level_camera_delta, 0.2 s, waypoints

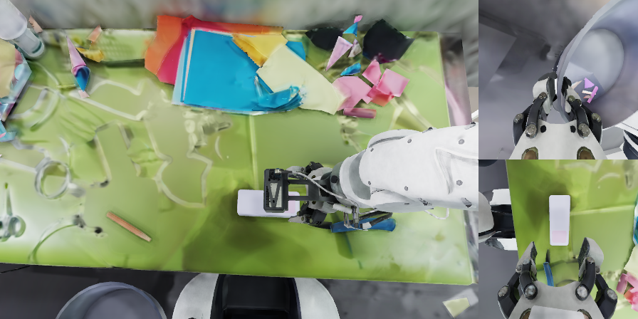R 78 645 112, -50 86 1, 4 1 100, 83. L -435 789 -214, 14 90 41, 92 -27 27, 8. Camera 752, -4 96 29, 100 4 0

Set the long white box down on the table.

R518481501501501500501 L492436497499499501492
